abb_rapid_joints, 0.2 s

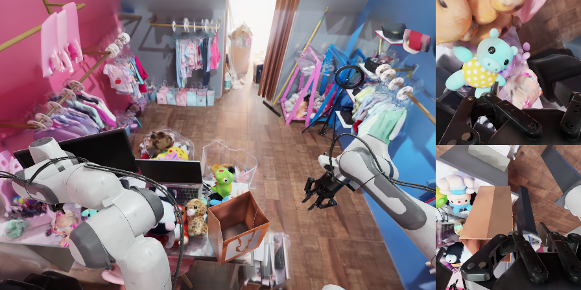R joints 58 -36 -59 -123 -4 91 -113, 392 -265 376, -23 41 -88, -88 -48 0, 32. L joints 2 17 53 -105 -6 111 -12, 350 720 280, -16 2 -99, -91 38 16, 87. Camera -89 80 1163, 70 4 -71, 8 -100 2
T_ROB_R: MoveAbsJ [57.6,-36.0,-59.4,-122.9,-3.9,91.3,-112.5], vmax, fine, tool0;
T_ROB_R: g_MoveTo 32.4;
T_ROB_L: MoveAbsJ [2.2,16.8,52.7,-105.1,-6.0,111.1,-12.4], vmax, fine, tool0;
T_ROB_L: g_MoveTo 87.0;

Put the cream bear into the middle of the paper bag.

T_ROB_R: g_MoveTo 31.9;
T_ROB_L: MoveAbsJ [8.2,25.9,51.5,-99.0,-11.6,112.9,-10.7], vmax, fine, tool0;
T_ROB_L: g_MoveTo 87.5;
